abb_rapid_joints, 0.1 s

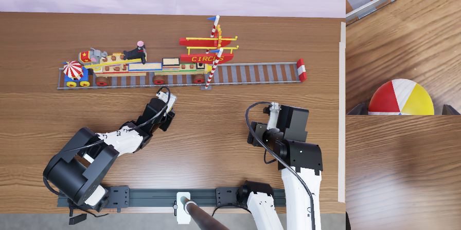R joints -9 52 46 -59 0 1, 205 -281 169, 42 -6 -91, -16 -99 -1, 70. L joints -38 101 35 20 -4 -4, 321 26 35, 60 -36 -72, -52 -86 0, 53. Camera 40 21 912, 28 -2 -96, 0 -100 2
T_ROB_R: MoveAbsJ [-9.4,51.6,45.7,-59.3,0.1,0.6], vmax, fine, tool0;
T_ROB_R: g_MoveTo 69.8;
T_ROB_L: MoveAbsJ [-37.7,101.5,34.6,20.1,-3.9,-3.8], vmax, fine, tool0;
T_ROB_L: g_MoveTo 52.5;

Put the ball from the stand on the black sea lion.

T_ROB_R: g_MoveTo 69.7;
T_ROB_L: MoveAbsJ [-37.3,101.3,34.9,20.1,-3.7,-3.7], vmax, fine, tool0;
T_ROB_L: g_MoveTo 53.5;
